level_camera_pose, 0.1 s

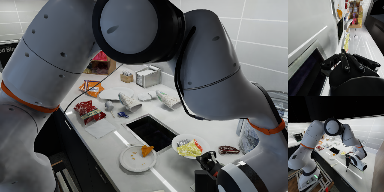R 205 509 512, -20 31 93, -5 -95 31, 3. Camera 574, 0 44 90, 100 0 0
R551627378480531593495405531003

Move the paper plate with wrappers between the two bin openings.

R550629377478530593493405529000
